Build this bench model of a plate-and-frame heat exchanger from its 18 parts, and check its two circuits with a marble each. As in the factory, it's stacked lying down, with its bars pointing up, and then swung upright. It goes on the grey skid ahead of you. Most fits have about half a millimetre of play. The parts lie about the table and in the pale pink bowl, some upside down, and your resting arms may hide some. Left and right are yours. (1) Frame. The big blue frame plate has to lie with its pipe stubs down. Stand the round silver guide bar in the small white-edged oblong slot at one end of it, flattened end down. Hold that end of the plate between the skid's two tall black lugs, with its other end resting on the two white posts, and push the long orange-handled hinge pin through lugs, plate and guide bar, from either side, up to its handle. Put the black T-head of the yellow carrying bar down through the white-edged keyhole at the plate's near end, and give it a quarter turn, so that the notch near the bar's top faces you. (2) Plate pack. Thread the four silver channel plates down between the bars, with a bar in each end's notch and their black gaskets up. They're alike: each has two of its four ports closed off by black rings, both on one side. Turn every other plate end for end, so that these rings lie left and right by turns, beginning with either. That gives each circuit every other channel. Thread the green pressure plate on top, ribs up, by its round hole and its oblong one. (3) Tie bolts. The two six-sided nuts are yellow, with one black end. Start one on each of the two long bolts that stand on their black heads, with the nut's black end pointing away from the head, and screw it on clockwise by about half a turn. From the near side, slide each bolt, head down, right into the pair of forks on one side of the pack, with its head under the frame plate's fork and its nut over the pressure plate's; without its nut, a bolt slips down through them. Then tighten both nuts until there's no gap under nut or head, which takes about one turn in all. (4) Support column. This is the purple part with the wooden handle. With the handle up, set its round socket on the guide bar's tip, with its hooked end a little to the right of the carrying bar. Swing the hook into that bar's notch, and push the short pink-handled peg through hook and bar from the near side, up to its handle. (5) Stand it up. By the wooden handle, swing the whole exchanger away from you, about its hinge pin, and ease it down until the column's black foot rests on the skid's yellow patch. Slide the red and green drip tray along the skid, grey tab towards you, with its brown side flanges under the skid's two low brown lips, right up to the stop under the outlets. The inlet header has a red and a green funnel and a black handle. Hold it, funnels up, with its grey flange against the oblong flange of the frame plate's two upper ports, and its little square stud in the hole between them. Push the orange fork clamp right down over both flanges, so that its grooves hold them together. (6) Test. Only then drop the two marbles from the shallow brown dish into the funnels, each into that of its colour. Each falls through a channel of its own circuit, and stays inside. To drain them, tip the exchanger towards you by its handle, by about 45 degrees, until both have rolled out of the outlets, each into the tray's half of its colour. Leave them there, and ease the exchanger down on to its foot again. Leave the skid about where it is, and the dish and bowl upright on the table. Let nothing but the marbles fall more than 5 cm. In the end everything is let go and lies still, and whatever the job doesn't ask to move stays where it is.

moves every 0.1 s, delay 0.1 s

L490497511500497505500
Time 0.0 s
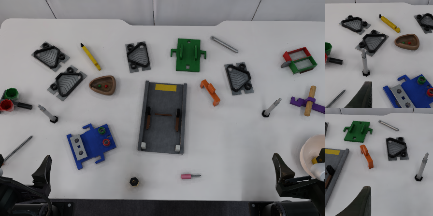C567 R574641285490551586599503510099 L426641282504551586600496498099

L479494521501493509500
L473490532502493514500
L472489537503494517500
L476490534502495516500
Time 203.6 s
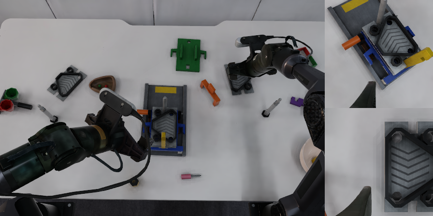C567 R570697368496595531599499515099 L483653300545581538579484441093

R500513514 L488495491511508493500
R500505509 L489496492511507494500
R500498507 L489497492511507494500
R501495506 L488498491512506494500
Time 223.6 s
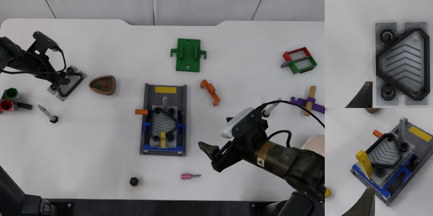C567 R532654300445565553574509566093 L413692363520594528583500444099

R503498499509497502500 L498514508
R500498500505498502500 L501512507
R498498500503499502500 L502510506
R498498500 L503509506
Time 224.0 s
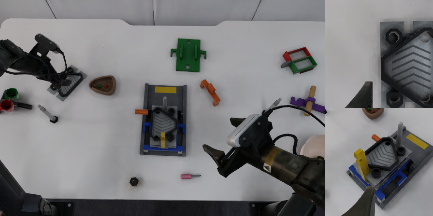C567 R534654300444562555573505569093 L412696364519594528583500444099

R498499500 L504509505
R498499500 L504509505
R498499500 L505509505
L505506504
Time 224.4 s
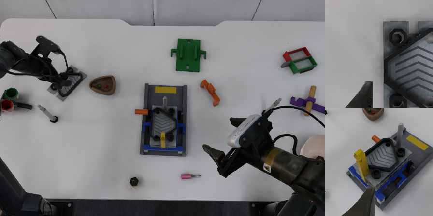C567 R534654300443560556572505569093 L412699365519594529584500445099

L505503503
L504501503
L504501503
L504501503
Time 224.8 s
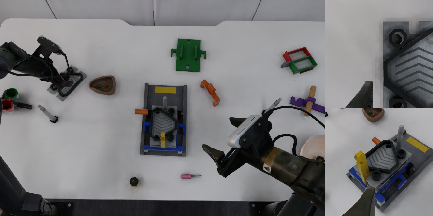C567 R533654300443560556572505569093 L412699365519594529584500445099

L504501503
L503501502
L502501501
hold
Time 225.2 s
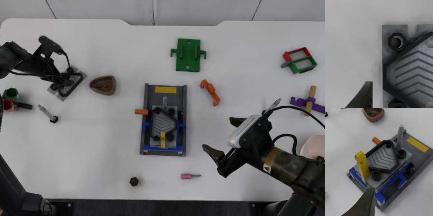C567 R533654300443560556572505569093 L413699366520594529583500444099

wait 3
L502510503
L504518506
L504519506
L504518506
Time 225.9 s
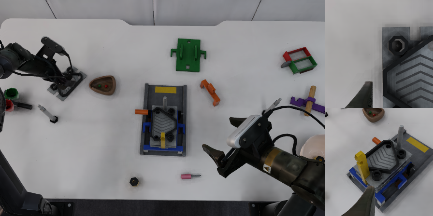C567 R533654300443560556572505569093 L414704367520594528583499444099

L503515505499500500500
L502512505
L501509503
L501507503
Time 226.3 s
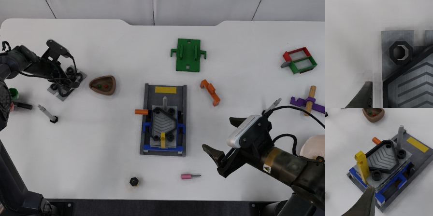C567 R533654300443560556572505569093 L415709369520594528583499444099

L501507503
L502508503
L502508503
L502508503
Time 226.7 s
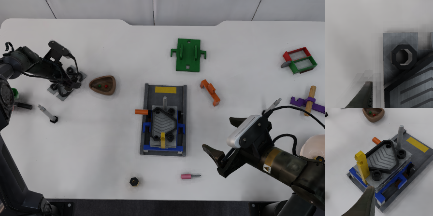C567 R533654300443560556572505569093 L415711370520594527583499444099

L501505502
L501502501
hold
hold
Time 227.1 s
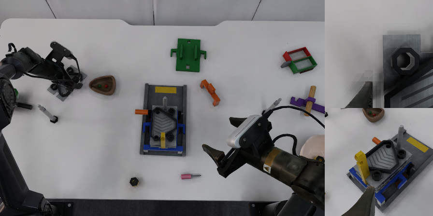C567 R533654300443560556572505569093 L416712370520594527583499444099

hold
L499500500500500500460
L500500500500500500460
L500500500500500500460
L500500500500500500460
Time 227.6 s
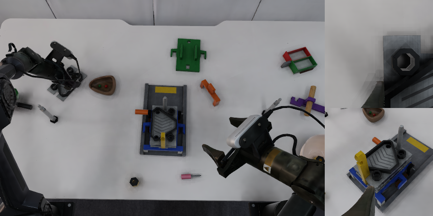C567 R533654300443560556572505569093 L416712370520594528583499444079

L500500500500500500460
L500500500500500500460
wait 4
L500488499
L500476499
L502462500501500500490
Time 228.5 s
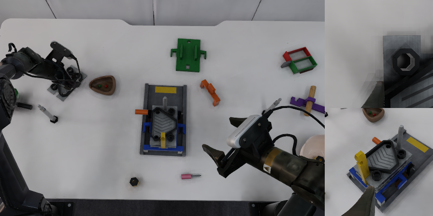C567 R533654300443560556572505569093 L416711370520594528583499444079

L504452501502500500490
L512442500505499500490
L520437498506499501490
L531436493506498501490
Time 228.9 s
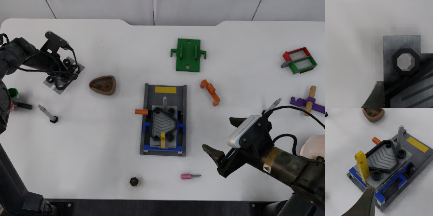C567 R533654300443560556572505569093 L419695372519592533584502445079

L537439487504498500490
L542446481502497499490
L545450477501496499490
L548456473500494498490
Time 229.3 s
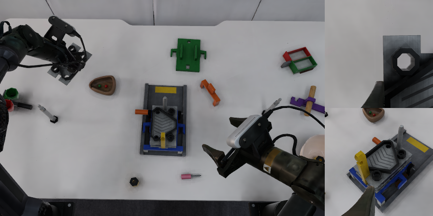C567 R533654300443560556572505569093 L432676369519590538585504447079

L550460470499493498490
L544470471498493498490
L538478473498493498490
L533483475498493499490
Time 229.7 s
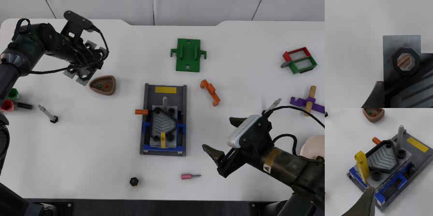C567 R533654300443560556572505569093 L449665361519590539588502453079

L521488481498494499490
L522491481498494500490
L525492479498493500490
L530492476497491499490
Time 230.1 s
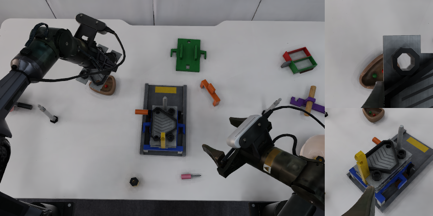C567 R533654300443560556572505569093 L459662355518591538591499458079

L522493481498493500490
L522496481498493500490
L524498479498492500490
L530499476497491500490
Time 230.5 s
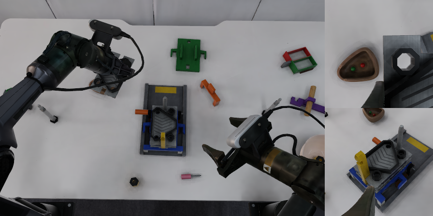C567 R533654300443560556572505569093 L469661349516592536594497465079

L521499481498493501490
L521501482499492501490
L523503481499491502490
L529505478499489502490
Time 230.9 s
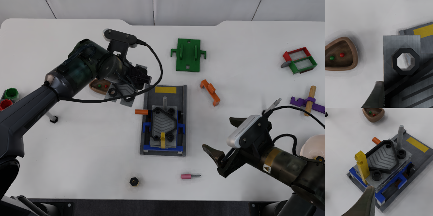C567 R533654300443560556572505569093 L479662342513593535596497473079

L521505484499492502490
L520506484500492502490
L523507483501491502490
L526507481502490502490
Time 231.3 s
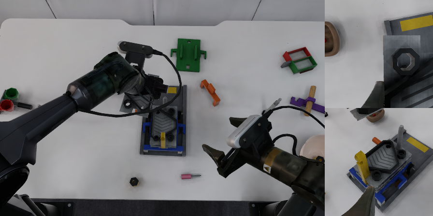C567 R533654300443560556572505569093 L488665335509593535598498481079

L520505485502492502490
L516503487503493501490
L512501489503493501490
L511500490504493500490
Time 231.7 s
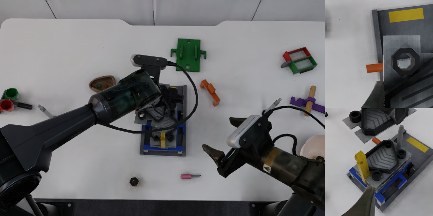C567 R533654300443560556572505569093 L496667329506593536599498489079

L509499491503494501490
L507499494503495501490
L505499496503496501490
L503499497503497501490
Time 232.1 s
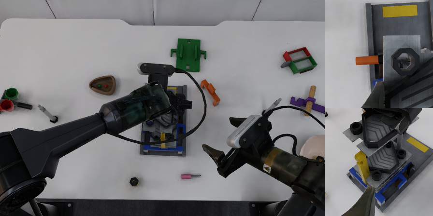C567 R533654300443560556572505569093 L500668325504592538600498494079

L503498497503497501490
L503498497503497501490
L503499497502497502490
L501498500502498502490
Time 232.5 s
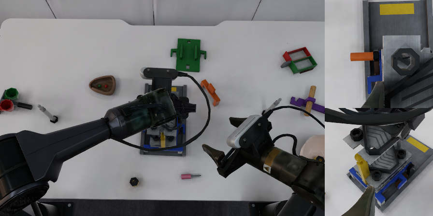C567 R533654300443560556572505569093 L502668323503592540600498496079

L499497502
L497497503
L497497503
L497497503
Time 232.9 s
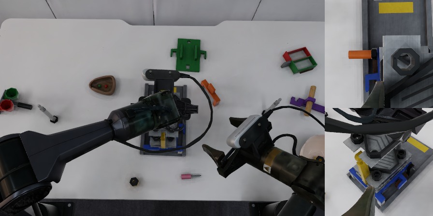C567 R533654300443560556572505569093 L502668323503592540600498497079

L497497503
L497497503
L498498502
hold
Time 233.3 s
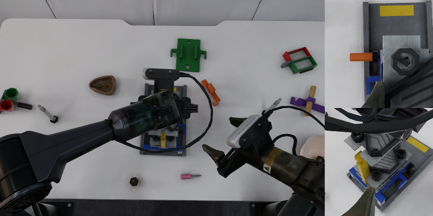C567 R533654300443560556572505569093 L502668324502591541600499497079

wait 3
L500503501
L501507501499499499490
L500512501498500499490
L499516500
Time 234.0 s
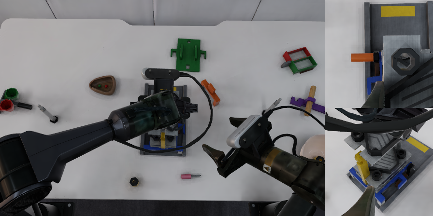C567 R533654300443560556572505569093 L502668324502591541600499497079

L500515500497501500490
L500514500497500500490
L500514500497500500490
L500511500
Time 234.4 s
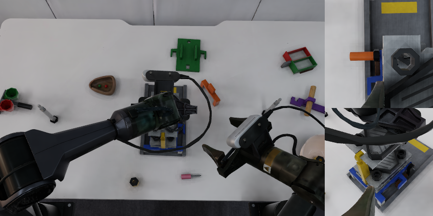C567 R533654300443560556572505569093 L502671324501592540600500497079

L500511499
L499511499
L499512499
L499512499
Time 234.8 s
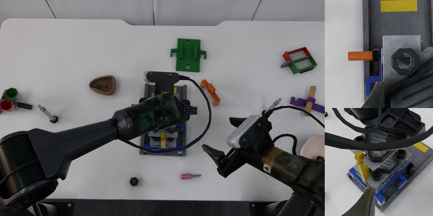C567 R533654300443560556572505569093 L502673324502592539600500496079

L499510500
L499508500
L499506500
L499506500
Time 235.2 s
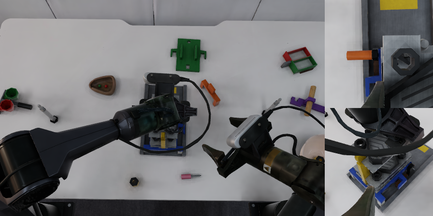C567 R533654300443560556572505569093 L502674324502592539600500496079

L499506500
L498506500
L499505500
L499503500
hold
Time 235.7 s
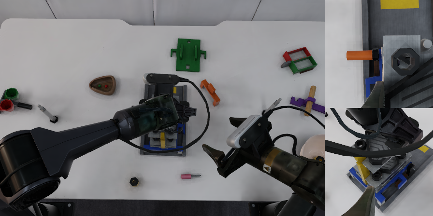C567 R533654300443560556572505569093 L502676324502592539600500496079

hold
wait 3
L500508499498499499490
L501517498496499499490
L501523498496499499490
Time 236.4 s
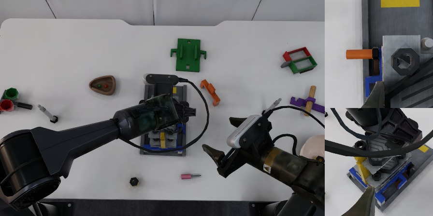C567 R533654300443560556572505569093 L502678323502593537600499497079

L501523499497499500490
L501517499
L501513500
L501510500
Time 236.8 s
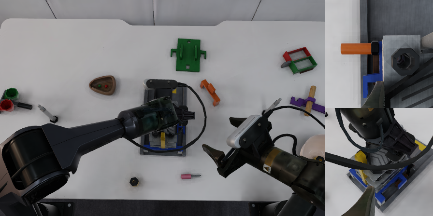C567 R533654300443560556572505569093 L502684323502594534600499499079

L501510501
L500508501
L500507502
L500507502
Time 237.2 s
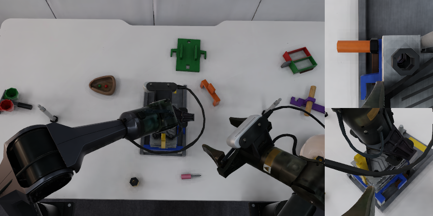C567 R533654300443560556572505569093 L502687322502594533600498499079

L500508501
L500505501
L500503502
L500502501
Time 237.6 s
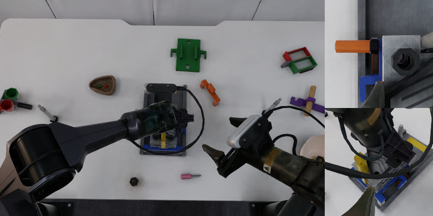C567 R533654300443560556572505569093 L502689323502594534600498499079

L500502501
L500502501
L500502501
L500502501
L500502500
L500502500
L500502500
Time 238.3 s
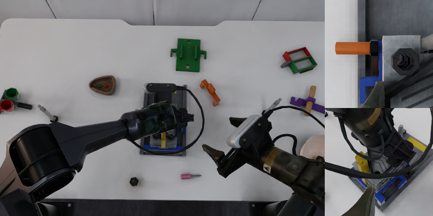C567 R533654300443560556572505569093 L502689323502594534600498499079

L500502500
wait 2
L500502500499500500515
L500501500499500500515
L500501500499500500513
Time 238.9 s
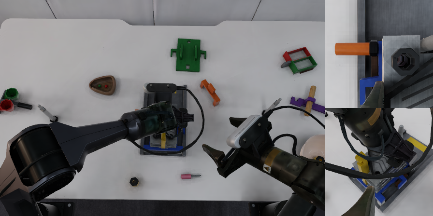C567 R533654300443560556572505569093 L502690323502594534600498499092

L499497500
L500495500
L500495500
L500496499
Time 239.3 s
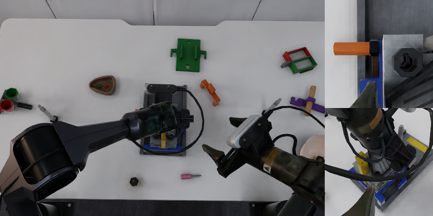C567 R533654300443560556572505569093 L502691323502594534600499499093

L500496500
L500496500
L500497500
L500498500
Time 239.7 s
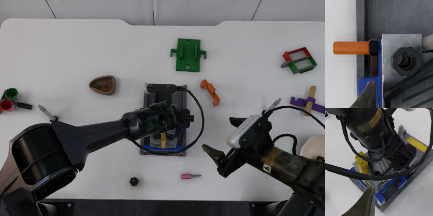C567 R533654300443560556572505569093 L502690323503594534600498499093

hold
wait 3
R500500500500500500495 L499489495
R500500500500500500495 L499479491
L498471488
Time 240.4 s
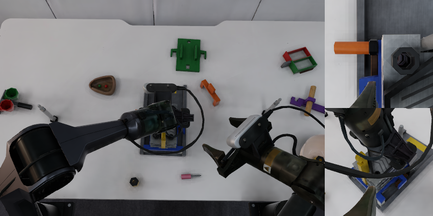C567 R533654300443560556572505569089 L501687323503594534600497500093

L499468486
L501468485
L501468485
L496466483500507498500
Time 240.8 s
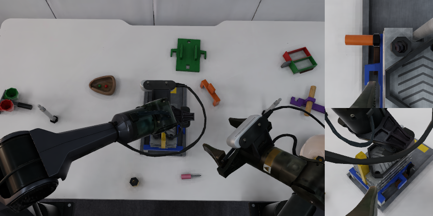C567 R533654300443560556572505569089 L501676319503594534600497500093

L491464482501512496500
L485466480502518494500
L481471478503521493500
L480477478505522492500
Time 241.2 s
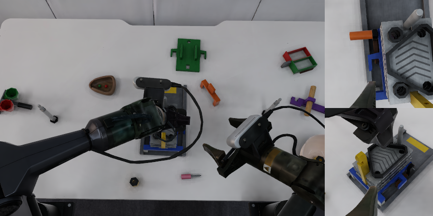C567 R533654300443560556572505569089 L496664312513593534598492484093

L481479480507522490500
R496494513497504499500 L481482481509521490500
R492489526495507498500 L481483481511521490500
R488485537494510498500 L484488483511518492500
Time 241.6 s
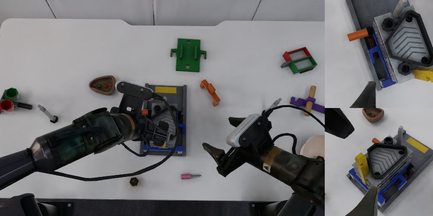C567 R532652303444561556574506567089 L488656305531588536590484460093

R488488543493511497500 L487491486510515493500
R489492544492512496500 L489493488510513493500
R493496531494508497500 L493495493507509495500
R494499531494509497500 L493496493508508495500
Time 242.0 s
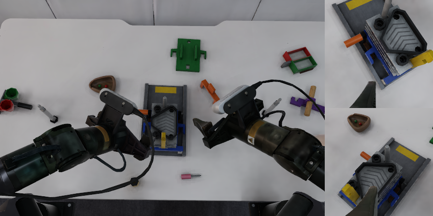C567 R527649316452566557581508558089 L483654301543582539582483445093

R494502536494510497500 L492496492509508495500
R492502543493512497500 L489496490511510494500
R495502533495509498500 L493497493508507496500
R495505532495509498500 L493498494509507496500
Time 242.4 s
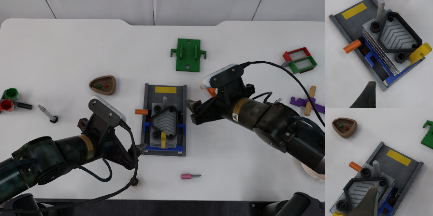C567 R524649327460571558586509550089 L479652297550576542576485436093

R495508536495510497500 L492498493510507496500
R494510543495512497500 L489498491512509495500
R497508532496509497500 L493498494509507496500
R499510532496509497500 L494499495510506496500
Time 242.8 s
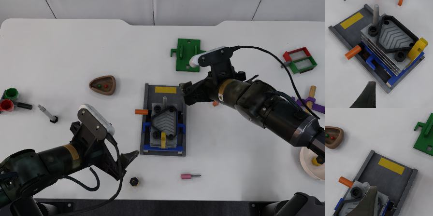C567 R522652338467574558591509540089 L476652295556569545569490429093

R499513535496510497500 L493499494511506496500
R499516542496512497500 L490500493513506495500
R500513531496510498500 L493500495510505497500
R502514531497509498500 L497499498506502498500
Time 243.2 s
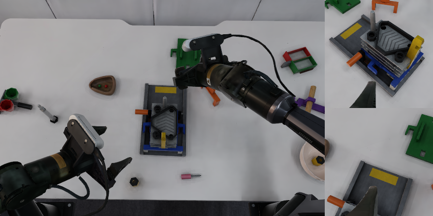C567 R520656349475577558595508531089 L472652292562562548564496423093

R502517534497510497500 L500498501503501498500
R502521540497512497500 L502498502
R503517529497509497500 L502500502
R504518528497509498500 L502500502
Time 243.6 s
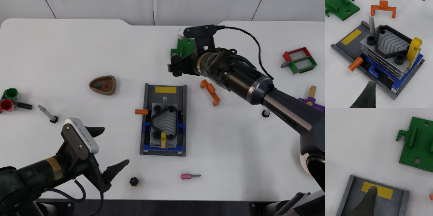C567 R519662359482579558597506522089 L472651292564559549563497422093

R505521531498510498500
R505525537498511497500
R506520527498509497500
R507521526498509497500
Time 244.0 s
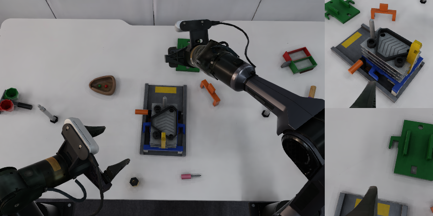C567 R519669369489581558599504513089 L472651292564558550563496423093

R508524528498509498500
R508528533498510498500
R509523525498508498500
R509524524499508498500
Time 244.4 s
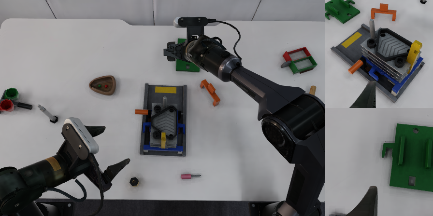C567 R520677377495582557600503505089 L472651292564558550563496423093

R510526526499508498500
R510530529499509497500
R509523520499507497500
R509521517499506498500
